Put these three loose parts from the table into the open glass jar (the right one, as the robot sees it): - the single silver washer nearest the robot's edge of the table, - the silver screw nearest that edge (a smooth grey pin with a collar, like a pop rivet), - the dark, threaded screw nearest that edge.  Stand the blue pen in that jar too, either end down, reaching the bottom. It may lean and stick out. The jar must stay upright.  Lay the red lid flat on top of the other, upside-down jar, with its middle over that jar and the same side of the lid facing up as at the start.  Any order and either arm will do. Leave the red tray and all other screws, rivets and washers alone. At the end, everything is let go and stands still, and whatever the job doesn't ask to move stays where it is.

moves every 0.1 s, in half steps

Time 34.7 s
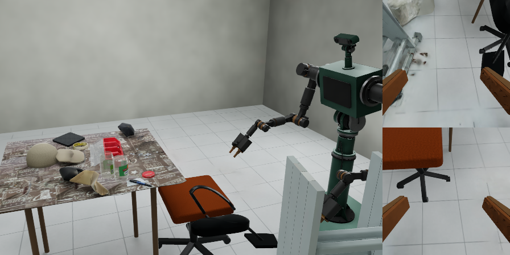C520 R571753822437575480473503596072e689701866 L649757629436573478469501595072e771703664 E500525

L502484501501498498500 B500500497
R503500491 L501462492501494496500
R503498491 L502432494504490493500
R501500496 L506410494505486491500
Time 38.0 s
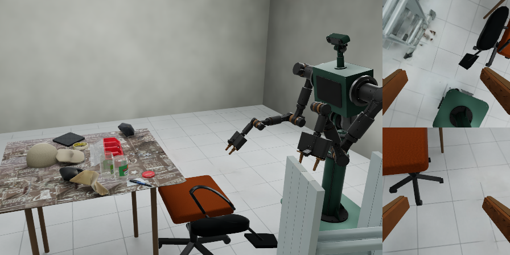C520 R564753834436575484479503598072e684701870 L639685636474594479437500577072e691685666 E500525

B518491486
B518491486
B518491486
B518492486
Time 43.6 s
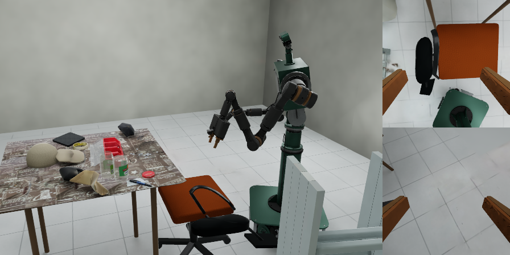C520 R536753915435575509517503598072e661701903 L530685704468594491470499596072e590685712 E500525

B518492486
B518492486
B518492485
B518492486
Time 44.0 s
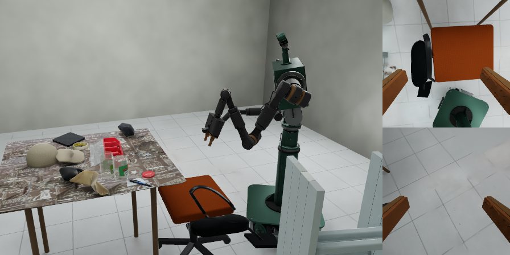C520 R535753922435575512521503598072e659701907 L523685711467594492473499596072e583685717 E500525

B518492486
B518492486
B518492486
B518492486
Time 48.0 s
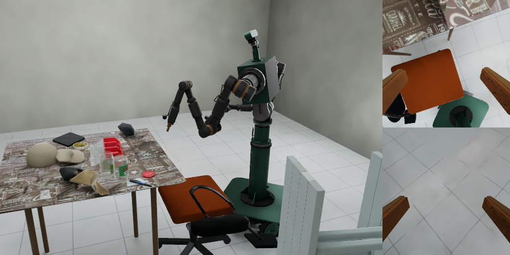C520 R527753969440575527544503590072e644701924 L464685768466594500498499600072e524685759 E500525

B518506491
B518506491
B518507491
B518507491
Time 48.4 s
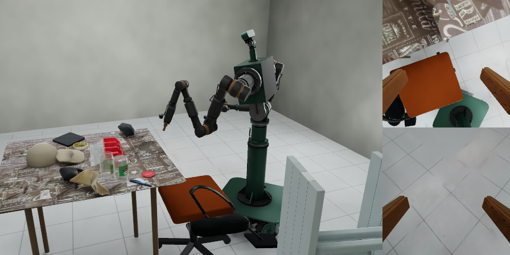C520 R525753971441575528545503589072e641701923 L458685771466594500500499600072e518685761 E500525

B518507491
B518507491
B518507491
B519507491
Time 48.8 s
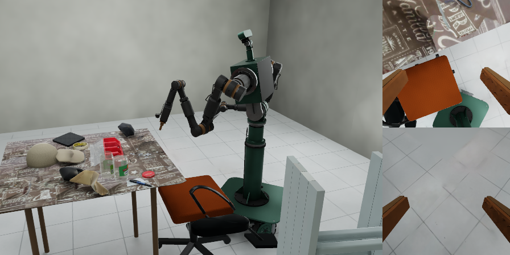C520 R523753972441575529547503588072e638701923 L453685773466594501501499600072e513685762 E500525

B519507491
B519507491
B518507491
B518507491
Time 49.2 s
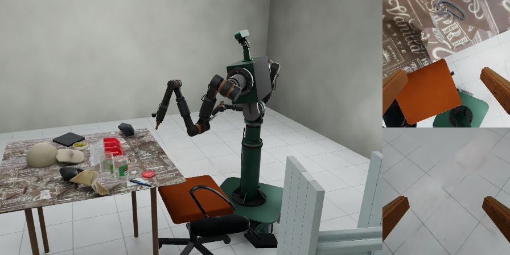C520 R521753974442575530549503587072e635701923 L446685776466594502503499600072e506685764 E500525

B518507491
B514505494
B509503496
B505502498
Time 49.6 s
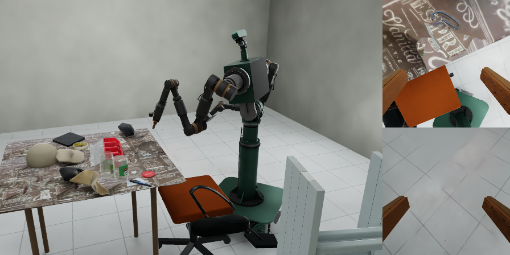C520 R519753976442575531550503587072e632701922 L442685779466594502504499600072e501685766 E500525

hold
hold
hold
hold
E790576
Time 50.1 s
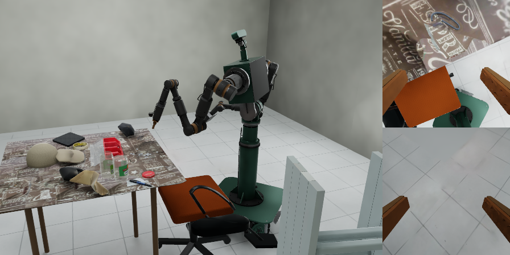C520 R519753976442575531550503587072e632701922 L442685779466594502504499600072e501685766 E506527

E790576
E746531
E674503
E603500
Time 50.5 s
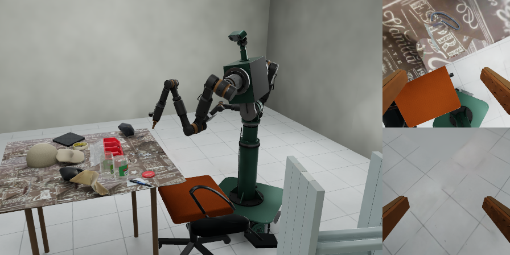C520 R519753976442575531550503587072e632701922 L442685779466594502504499600072e501685766 E552540

E532500
hold
hold
hold
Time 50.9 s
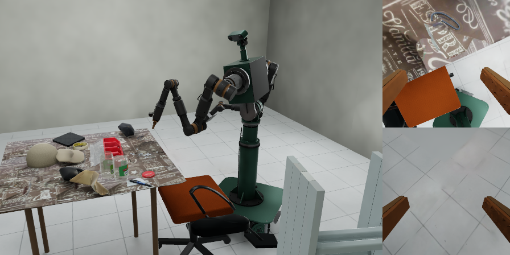C520 R519753976442575531550503587072e632701922 L442685779466594502504499600072e501685766 E558540

L502502492500492500460
L503502483503482499460
L505504471506466497460
L506506462507454495467
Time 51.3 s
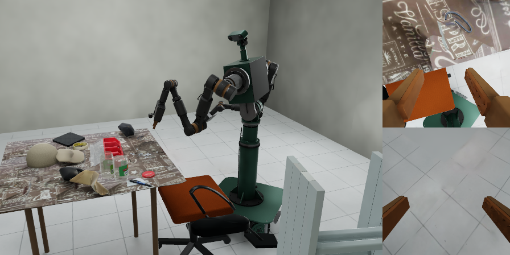C520 R519753976442575531550503587072e632701922 L442685775467594499489497599040e502685767 E558540

L508508454510444494479
L510510448513436494490
L511510446511436493500
L511510446511434493500
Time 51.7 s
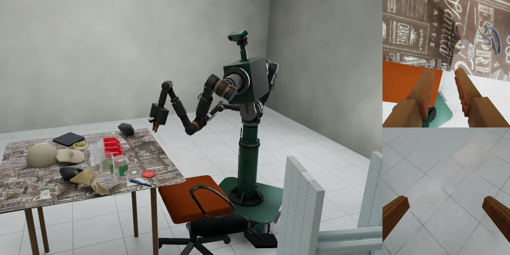C520 R519753976442575531550503587072e632701922 L444688762475596492440491579020e503684770 E558540

L508508447512436495500
L509508445512434495500
L511510446511434493500
L511510446511434493500
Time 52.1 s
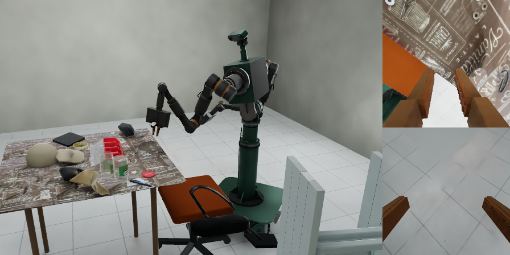C520 R519753976442575531550503587072e632701922 L447690750484598490408489538020e501681773 E558540

L511508446513436494500e484476516
L509508445512434495500e479474513
L511510446511434493500
L509508445511436493500
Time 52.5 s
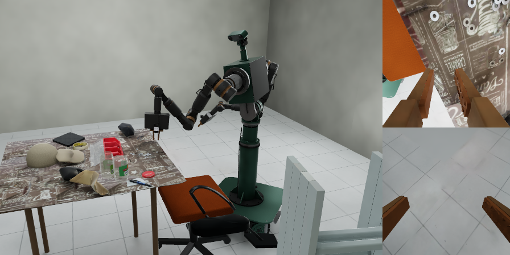C520 R519753976442575531550503587072e632701922 L449692738494600493401493488020e497676774 E558540

L509510445512434495500
L510512448512434495500
L509524452509452496500
L506532457506468497500
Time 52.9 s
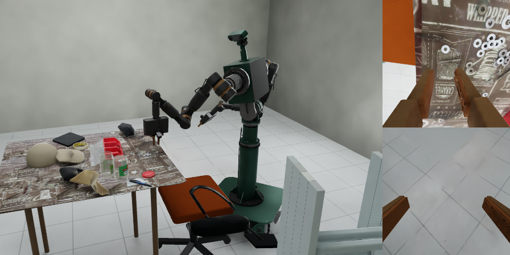C520 R519753976442575531550503587072e632701922 L451696727498600499415498448020e492673772 E558540

L505536475504484498500
L502534489
L502520497
L502506501
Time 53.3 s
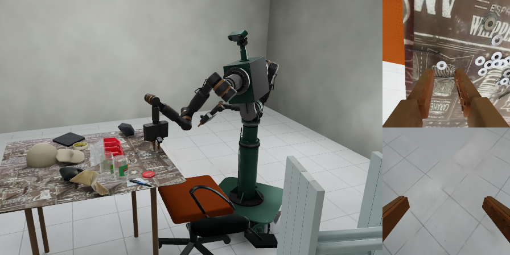C520 R519753976442575531550503587072e632701922 L451701724499600500417499444020e493675770 E558540

hold
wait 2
L503510499499500497500
L504520500500500496500
L503518499
